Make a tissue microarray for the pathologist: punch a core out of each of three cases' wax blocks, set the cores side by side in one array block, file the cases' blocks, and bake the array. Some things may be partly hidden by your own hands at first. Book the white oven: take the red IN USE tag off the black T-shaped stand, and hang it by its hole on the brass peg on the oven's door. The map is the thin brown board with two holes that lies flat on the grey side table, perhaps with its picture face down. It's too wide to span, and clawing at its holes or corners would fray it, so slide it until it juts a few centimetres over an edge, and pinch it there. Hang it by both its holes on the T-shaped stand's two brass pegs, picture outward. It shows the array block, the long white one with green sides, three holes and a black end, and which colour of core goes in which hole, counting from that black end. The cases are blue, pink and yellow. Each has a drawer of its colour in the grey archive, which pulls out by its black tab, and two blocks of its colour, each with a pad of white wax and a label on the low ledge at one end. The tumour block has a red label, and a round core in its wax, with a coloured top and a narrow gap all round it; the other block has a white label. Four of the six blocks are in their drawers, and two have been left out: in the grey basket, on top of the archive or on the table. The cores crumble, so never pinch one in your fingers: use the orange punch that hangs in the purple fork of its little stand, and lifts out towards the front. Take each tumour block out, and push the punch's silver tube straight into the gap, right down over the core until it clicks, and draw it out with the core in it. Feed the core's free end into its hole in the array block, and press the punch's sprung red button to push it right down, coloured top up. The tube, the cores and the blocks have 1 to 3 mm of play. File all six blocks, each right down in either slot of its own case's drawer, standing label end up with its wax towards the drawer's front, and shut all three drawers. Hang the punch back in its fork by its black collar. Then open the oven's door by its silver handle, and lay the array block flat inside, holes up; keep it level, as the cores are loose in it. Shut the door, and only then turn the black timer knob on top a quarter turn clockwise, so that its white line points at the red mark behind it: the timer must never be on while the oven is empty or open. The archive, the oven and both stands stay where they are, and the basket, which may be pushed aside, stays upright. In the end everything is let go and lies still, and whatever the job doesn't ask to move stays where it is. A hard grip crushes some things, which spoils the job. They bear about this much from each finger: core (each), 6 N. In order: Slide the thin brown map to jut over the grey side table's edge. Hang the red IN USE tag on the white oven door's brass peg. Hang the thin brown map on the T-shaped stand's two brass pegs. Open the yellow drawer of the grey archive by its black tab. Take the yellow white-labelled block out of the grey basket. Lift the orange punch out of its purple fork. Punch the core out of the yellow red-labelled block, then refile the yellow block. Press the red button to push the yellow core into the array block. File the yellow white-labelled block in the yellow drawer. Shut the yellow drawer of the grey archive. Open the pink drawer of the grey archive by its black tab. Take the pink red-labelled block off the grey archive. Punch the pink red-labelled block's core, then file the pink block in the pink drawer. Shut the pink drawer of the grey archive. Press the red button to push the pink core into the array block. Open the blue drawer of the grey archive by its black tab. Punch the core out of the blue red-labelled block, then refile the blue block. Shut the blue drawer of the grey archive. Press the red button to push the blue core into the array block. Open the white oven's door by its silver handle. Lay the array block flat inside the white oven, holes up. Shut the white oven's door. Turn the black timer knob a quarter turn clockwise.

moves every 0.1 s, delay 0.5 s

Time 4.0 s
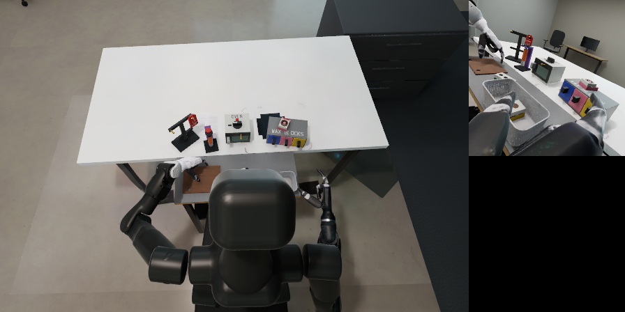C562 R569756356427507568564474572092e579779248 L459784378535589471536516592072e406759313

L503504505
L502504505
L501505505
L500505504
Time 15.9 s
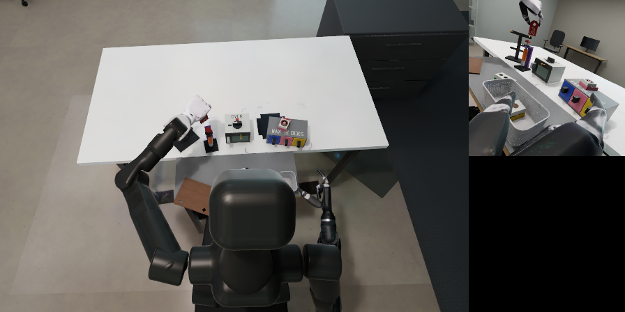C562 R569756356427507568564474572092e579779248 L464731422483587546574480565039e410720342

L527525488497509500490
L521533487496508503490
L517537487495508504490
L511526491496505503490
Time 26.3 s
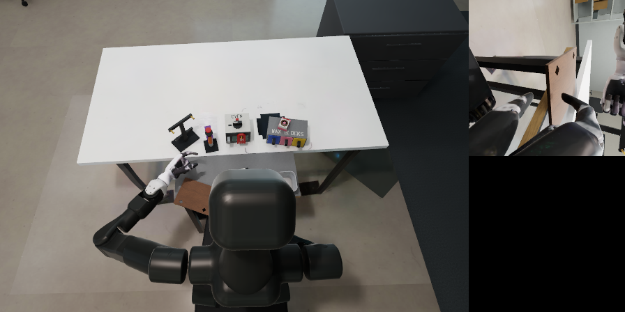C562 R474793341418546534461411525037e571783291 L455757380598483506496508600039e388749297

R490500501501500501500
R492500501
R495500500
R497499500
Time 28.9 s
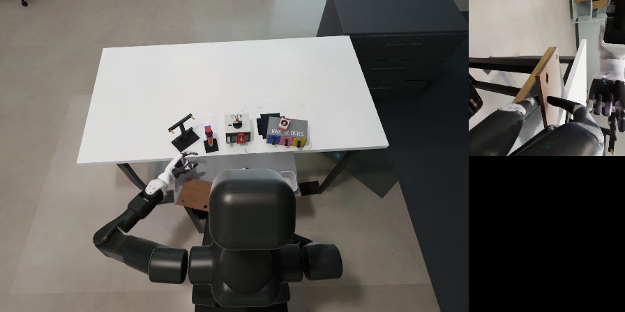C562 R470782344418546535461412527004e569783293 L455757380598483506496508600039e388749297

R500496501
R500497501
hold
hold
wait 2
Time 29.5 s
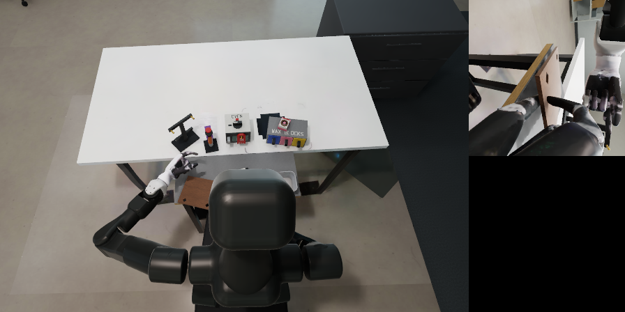C562 R471781344418546535461412526004e571783293 L455757380598483506496508600039e388749297

R509490502497499501500
R518481504494499501500
R525474507488498503500
R526475509482498504500
R527477512479498505500
R526478513476498505500
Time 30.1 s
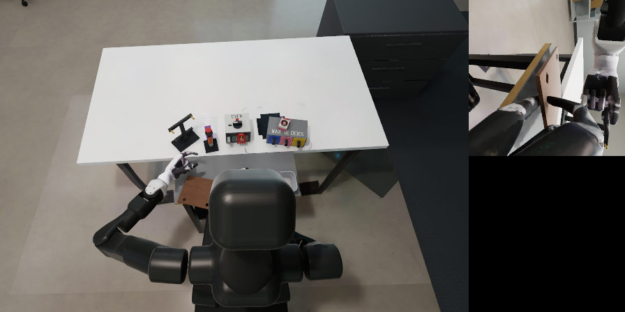C562 R472779345418546534462411527004e571782294 L455757380598483506496508600039e388749297

R525480515475499505500
R523480515476499505500
R521482516476498505500
R520483518476498505500
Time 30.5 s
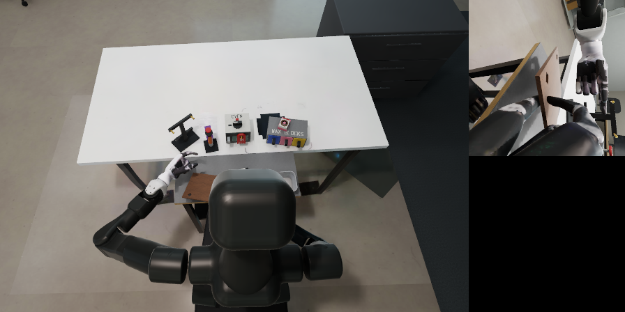C562 R480770348415547522467418546004e578781295 L455757380598483506496508600039e388749297

R519484520476498505500
R518485520476498506500
R517486523476499506500
R516488526475499505500
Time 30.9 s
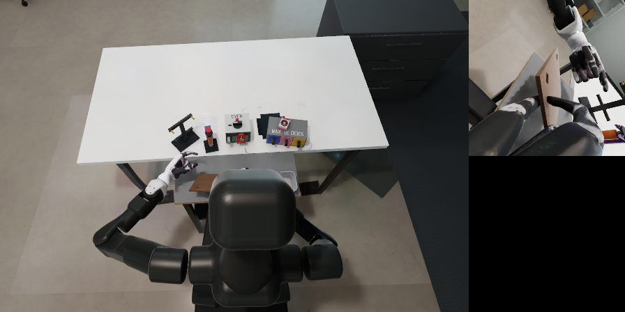C562 R489763354410544502472439574004e583778298 L455757380598483506496508600039e388749297

R515488529475499505500
R514487531476499505500
R513488536477499505500
R519491546480500500500
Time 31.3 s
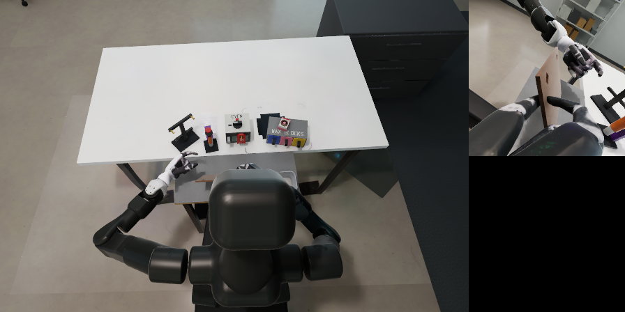C562 R496757361407533484473467591004e586775305 L455757380598483506496508600039e388749297

R515489548484501501500e511459538
R507491542488500501500
R503491527496500500500
R500493511
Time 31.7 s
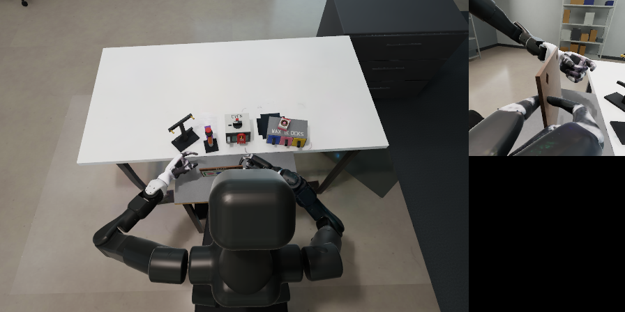C562 R500753370406513470470503595004e589767315 L455757380598483506496508600039e388749297

R498497500
hold
hold
hold
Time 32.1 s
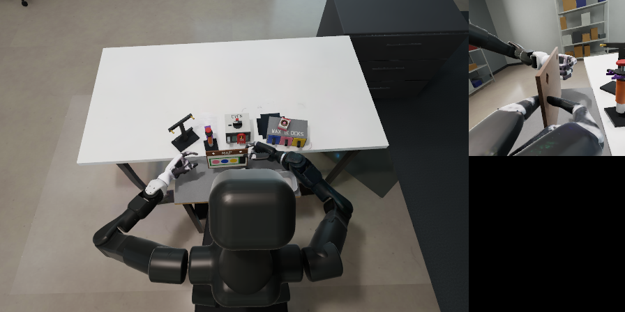C562 R505752385405505469471525592004e594754327 L455757380598483506496508600039e388749297

L511504503499501501500
L521508507
L526508509499502500500
L524505508499503499500
L517504507
L514501504
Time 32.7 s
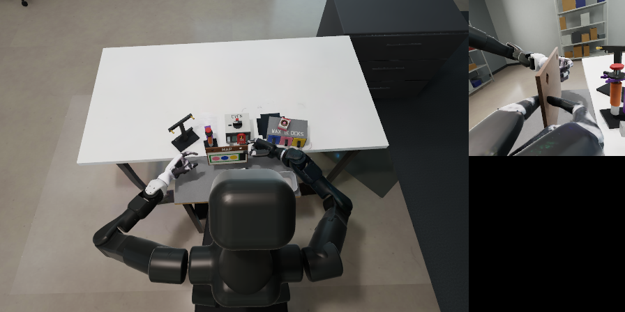C562 R505751387405506468471524592004e593753329 L455758380598483506496509600039e389750297

L513499502
L512497501
L509497500
L508498500e505505501
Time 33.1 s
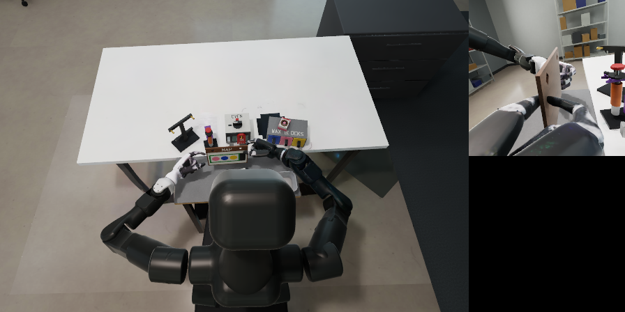C562 R505751387405505468470524592004e593753329 L463760382598483503499510599039e393753301

L508499501e506506501
L509497501
L508498501
L506499500
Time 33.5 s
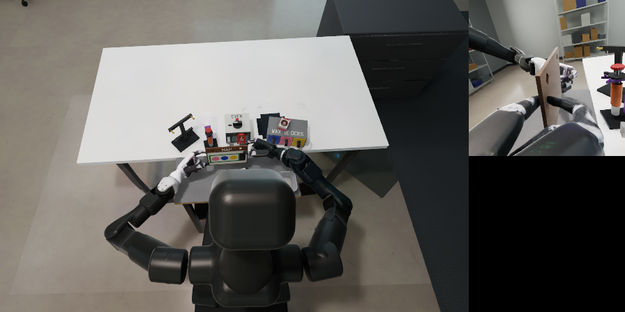C562 R505751387405505468470524592004e593753329 L467760383598483503498511599038e395754303

L503500500
hold
L501500501500500500464
L501500501500500500464
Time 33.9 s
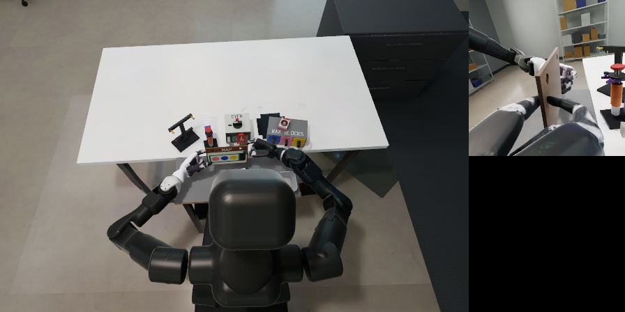C562 R505751387405505468470524592004e593753329 L470760383599483503499510599038e396756304

L500501501500500500491
L500501500
hold
hold
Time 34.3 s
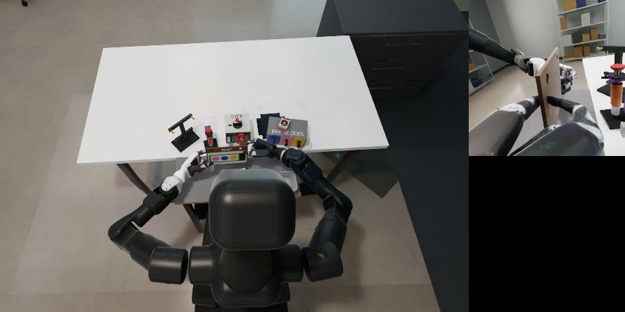C562 R505751387405505468470524592004e593753329 L471760383598483503499510599025e397756304

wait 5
L500499500
R500500500500500500532 L500500500
R500500500500500500532e504494502
R500500500500500500520e504494502
R501500501500500500505
R502498502
hold
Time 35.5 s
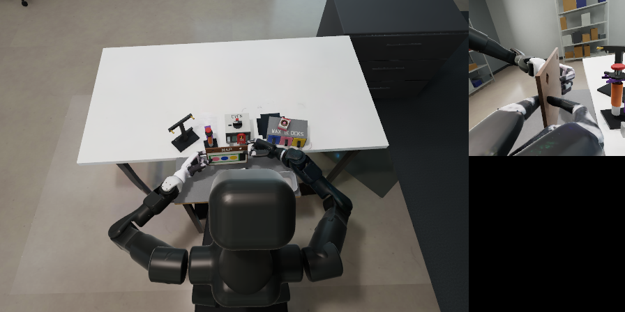C562 R505751386405505468470524592006e593753329 L471760383598483503499510599004e397756304

hold
hold
hold
hold
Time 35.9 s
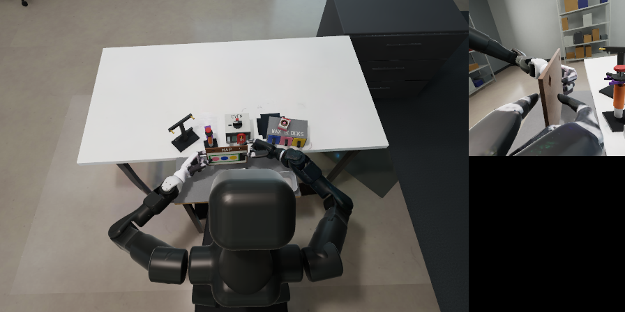C562 R504751386406505467469524592026e593752329 L471760383599483503499510599004e397756304

hold
R510500503 L488500493
R519499506 L475501486500500499500
R525500508 L460503480500497499500
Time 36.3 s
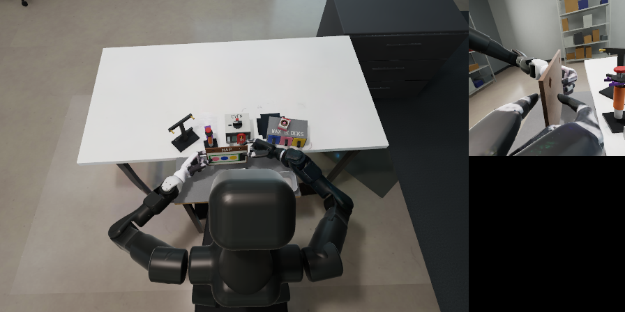C562 R504750386406504467469524592026e594752329 L471760383599483503499510599004e397756304

R526499509e520480500 L451507479500493501500
R527503508504504496500e523478498 L446510482501487502500
R530507510509507491500 L444511486502482502500e488502452
R531504510514509489500 L447512495502476502500e499511456
R527505506517510486500 L450513502502473501500
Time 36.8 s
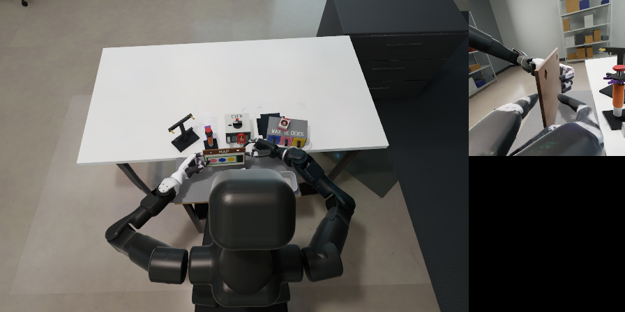C562 R507750387406504466468524592026e596750329 L467759380598482502499510600004e394755300

R526506503520510483500e524483487 L458512510502474500500
R528506502523510481500e525481487 L464510517502475500500
R529504503524508478500 L470507526502479500500e524526501
R527501504524507478500 L475504532503483500500e527526511
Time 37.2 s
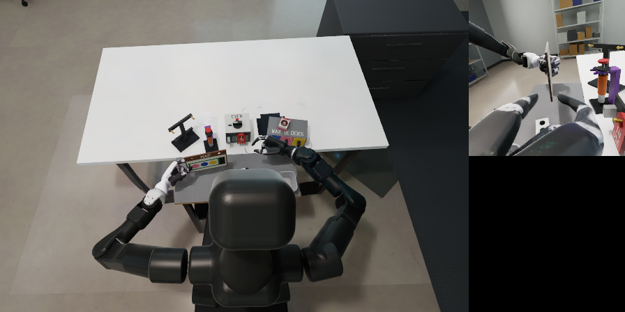C562 R517751391404511473475518595026e603744328 L447762375597484520481506598004e388754286

R524501503522504477500 L482501534502490498500
R522501503521503476500 L489499535501496498500
R522501504521501474500 L494495523
R521501503520500473500 L498493511
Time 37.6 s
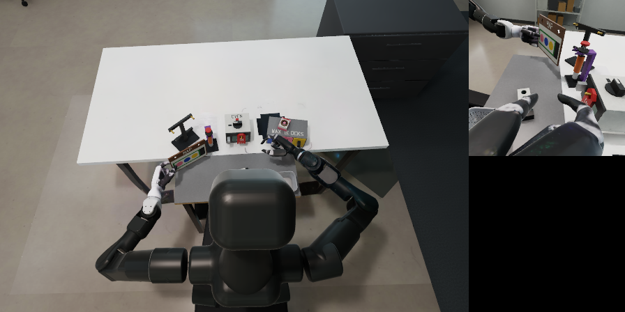C562 R527754394408539494490493599026e611739324 L431767379584485552448503585004e392759279

R521500504518500472500 L501495503
R520498504518499472500 L500497501e505505499
R519498505518498472500 L500498501e506506498
R519499505516498472500
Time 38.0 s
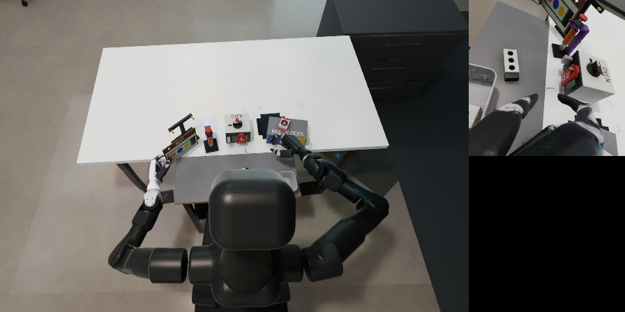C562 R536755395425564515488464593026e616733321 L424769390577485562438503578004e398765284

R518501505516496472500
R516500505516495472500
R517502506516494472500
R518502508516493472500e502500497
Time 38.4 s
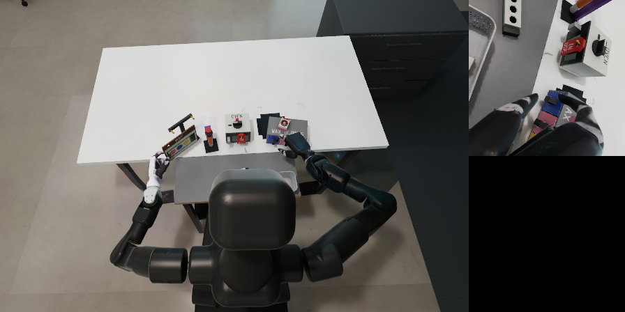C562 R544757397453582534470449580026e619726321 L423767392577483562438501578004e399766286

R519505509516491473500e503505494
R519512506514490475500
R521522504510487474500
R521517508510484475500
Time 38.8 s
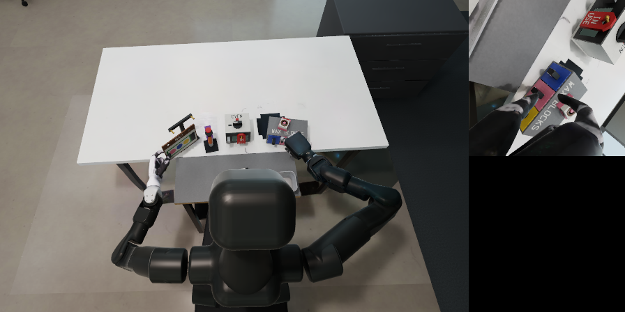C562 R550759398484584552444449565026e620720322 L424767393577483562438501578004e400766286

R523517512509483477500e500500500
R522518514507482478500e497502503 Le504504498
R520525513503485483500 Le505504498
R516529513501488486500
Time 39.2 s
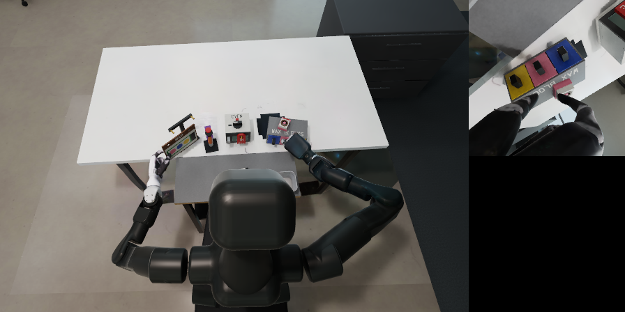C562 R556761401504572570418462543026e621719321 L424766393577483561438501578004e400766286

R512529515501493492500
R509528517501497497500
R504526516
R499524516
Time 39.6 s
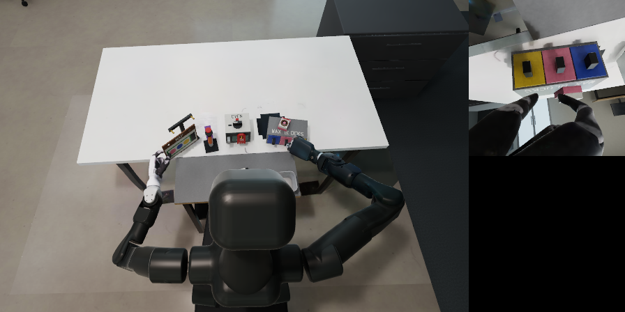C562 R564768405506561579402487517026e620718322 L424766393577483561438501578004e400767286

R495515510
R495508503
R496504499
R499502499
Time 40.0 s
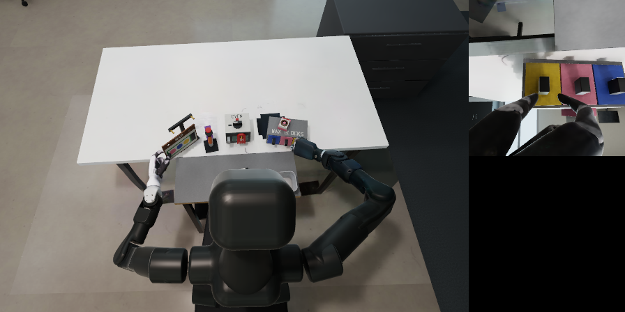C562 R570778411505559580400497508026e616722326 L424767393577483561438501578004e401767286

R499502499
R499502499
hold
hold
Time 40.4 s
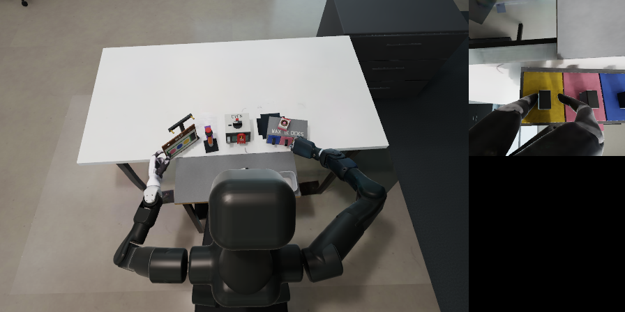C562 R570782414505560580400497509026e612726329 L424767393577483561438501578004e401768286

hold
hold
L504501507
L508501514
L510502519
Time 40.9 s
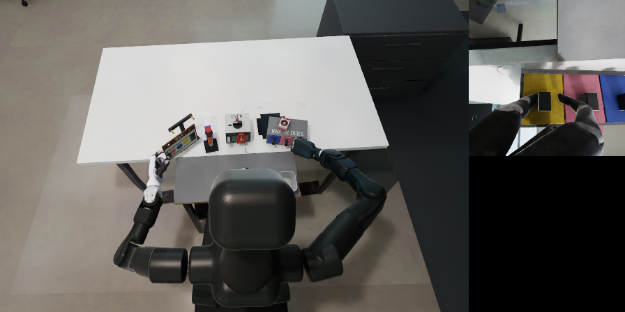C562 R570783414505559580400497508026e612726329 L424767393577483561438501578004e401768286

L510498520
L508497515500501500500
L507497512
L506498510
L507498510
L505499506
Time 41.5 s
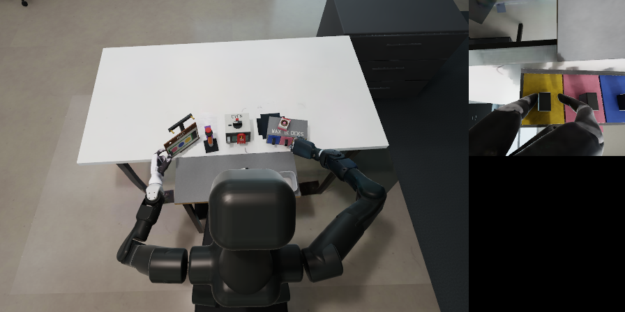C562 R570783414505559580400497508026e612726329 L425768397576484562437502578004e403768289

L504499506
L504499507
L505499508
L505499508
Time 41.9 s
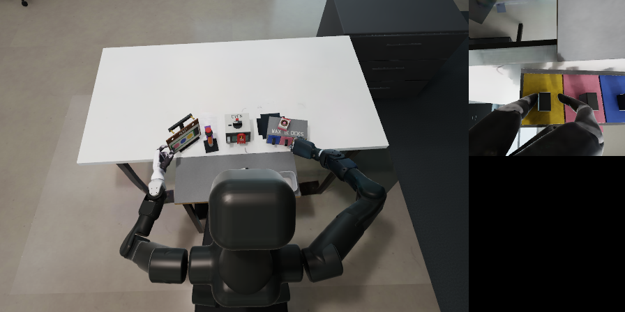C562 R570783414505559580400497508026e612726329 L427768401577484562438502578004e405768294

L504499505
L503499503
L502499501
hold
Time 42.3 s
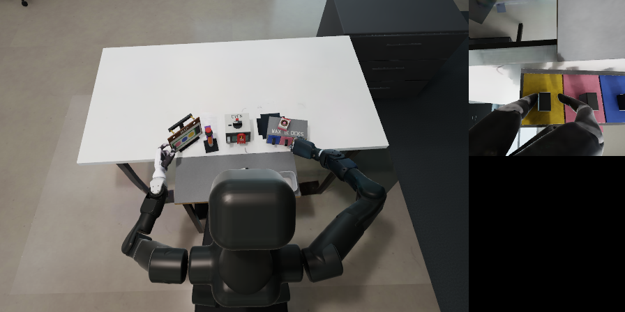C562 R570783414505559580400497508026e612726329 L428768403577484562438502578004e406769296

hold
hold
hold
hold
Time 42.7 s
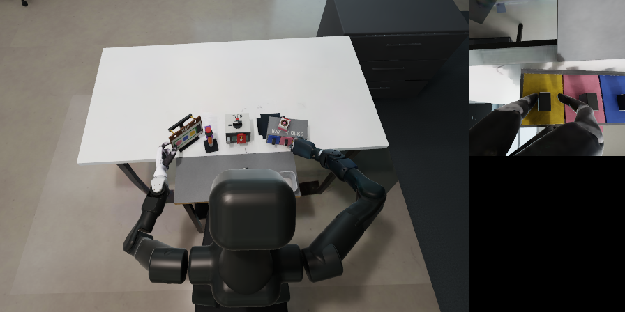C562 R570783414505559580400497508026e612726329 L429768404577484562438502578004e407769297

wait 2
L499497503501500499500
L498495505502500498500
L498496504
L499497502
L498498500
L498499500
hold
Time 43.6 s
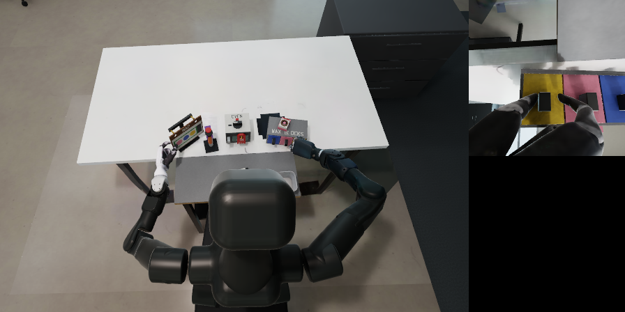C562 R570783414505559580400497508026e612726329 L430767405577483561438502578004e407768298

hold
hold
hold
hold
hold
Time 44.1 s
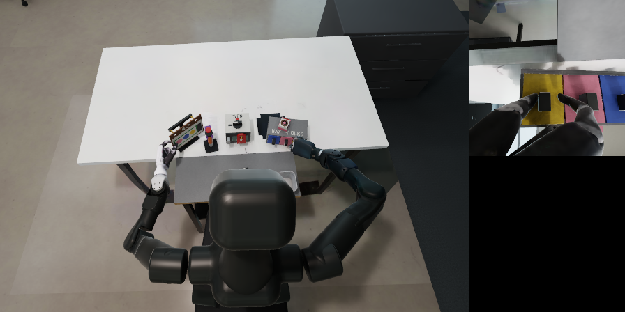C562 R570783414505559580400497508026e612726329 L430767406577482561438502579004e407768299

L499500502
L498499503
L495498506
L493498508
L494498506
L495499506
L496500506
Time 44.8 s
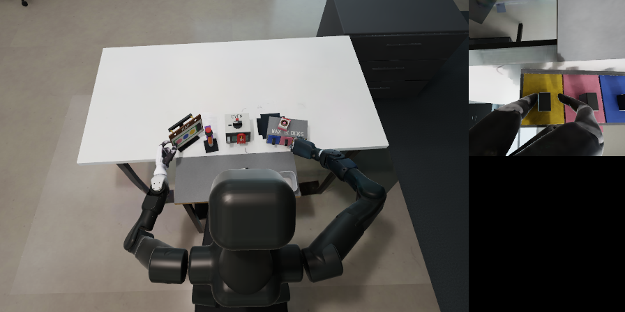C562 R570783414505559580400497508026e612726329 L429767406577482561438502579004e408768299

L497500505
L496500504
L496500505
L497500505e506502504
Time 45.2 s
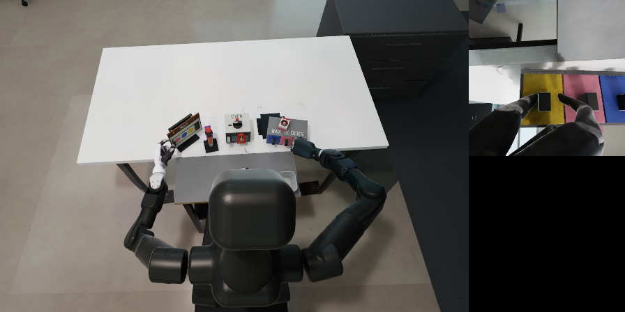C562 R570783414505559580400497508027e612726329 L427767408577482561438502579004e408768301

L499501503e507504502
L502503501
L501504500
L501503500
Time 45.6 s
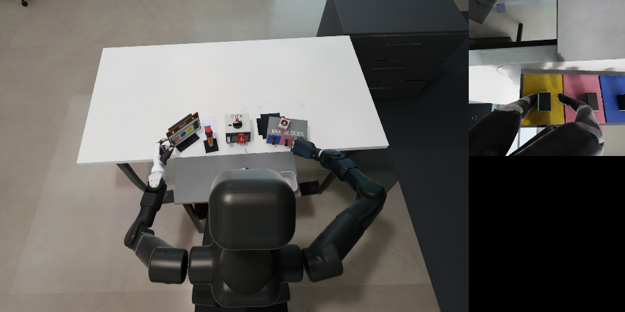C562 R570783414505559580400497508027e612726329 L426768409577482561438502579004e408767302

L500502500
hold
hold
hold
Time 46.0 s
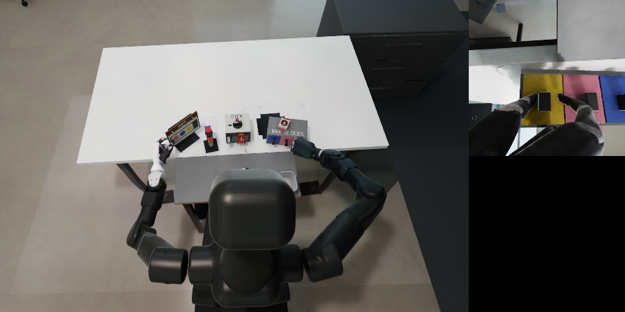C562 R570783414505559580400497508027e612726329 L425768410577481561438502578004e410768303

R502500501 L500501500500500501521
R503499501 L500501500500500500521
R502499501500500499471 L500501500500500500512
R501499501500500499471
R501499501500500500492
R501500500500500500492
R500500500500500500492
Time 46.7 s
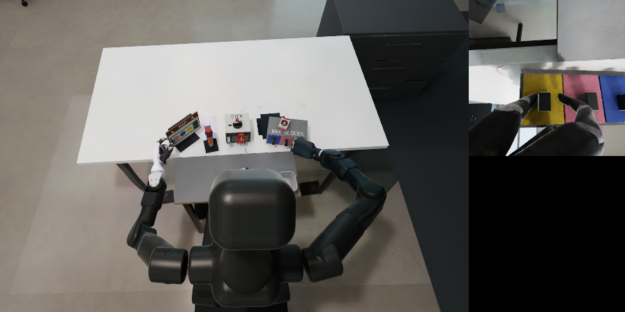C562 R570783414504559580400497508027e612726329 L425768410577482561438502578010e410768303

L493502494
L486504489
L481505486
L477506486
R499500484 L484502477
R498501469 L490498468498499500500e490505465
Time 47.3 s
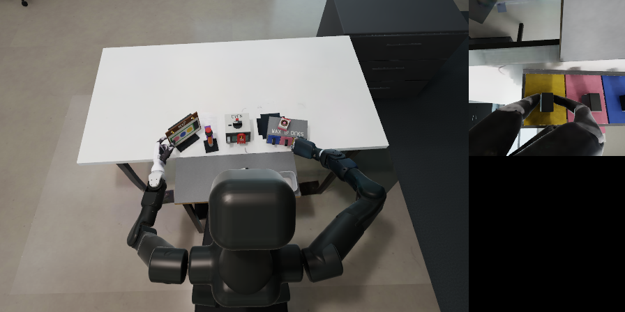C562 R571783414505559580400497508014e612726329 L426768410577481561438501579015e409768303

R495501459 L502495462501505504500e487502464
R497500458 L510495461504511509500
R497500458 L521495464506519513538
R496501458 L529494468507523516538
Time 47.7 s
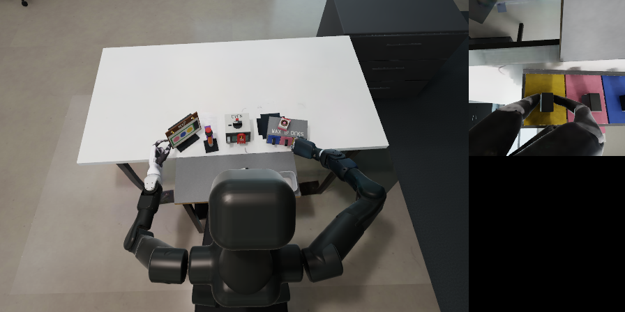C562 R570783414505559580400498508014e613726328 L421768406578480560439501579015e407768298

R498501469 L534494473508525518521
R500501480 L537491477510525518505e495494508
R502501491e505504490 L539492481511525519500e502497515
R501501496e503506493 L540487486513524517500
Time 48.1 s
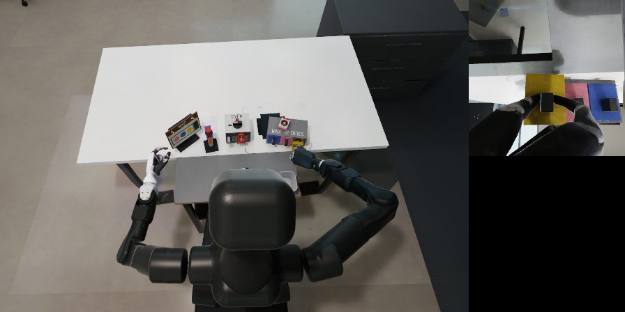C562 R569783400506559580400498509014e620724321 L424765393585483550448493585024e402768288

R501502497499501500522 L544487488514525517500
R500501498499501500522 L547489488515525518500
R500501498499501500514 L547489490515524519500e512495535
L547488492516523519500e516495537
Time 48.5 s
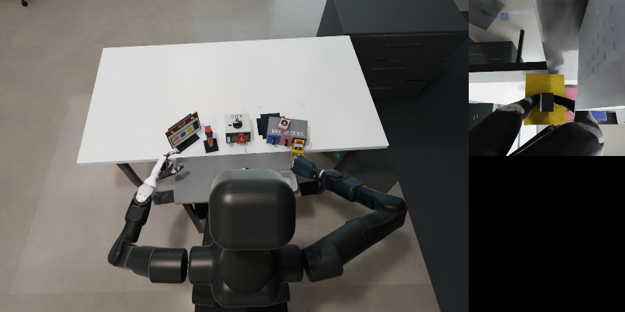C562 R567783391505559581400498508014e624722315 L439764382599504515486475596051e397764288

R500489496 L550486493517522518500
R500477491 L552488492518522519500
R505468494499501501533 L553491491519521520500
R511463501499502501533 L554490493519520520500
